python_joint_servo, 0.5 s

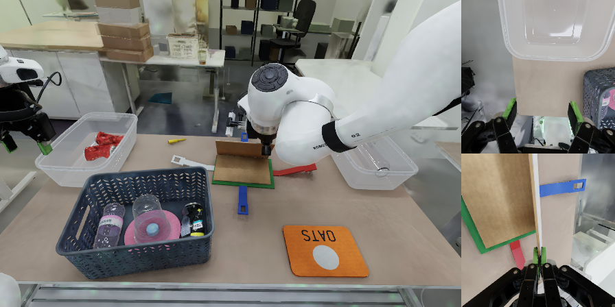R joints 36 2 -1 -129 -46 142 -12, 530 -123 119, 52 -17 -84, 84 -6 54, 5. L joints 10 -36 1 -144 2 110 13, 359 483 199, -1 0 -100, -2 -100 0, 73. Camera -82 23 555, 79 -4 -61, -1 -100 5
right.servo_j([0.623, 0.032, -0.021, -2.243, -0.811, 2.484, -0.206])
right.gripper.move(0.005)
left.servo_j([0.168, -0.627, 0.019, -2.518, 0.038, 1.923, 0.222])
left.gripper.move(0.073)

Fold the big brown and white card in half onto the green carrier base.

right.servo_j([0.683, 0.016, 0.013, -2.411, -1.469, 2.445, 0.510])
right.gripper.move(0.000)
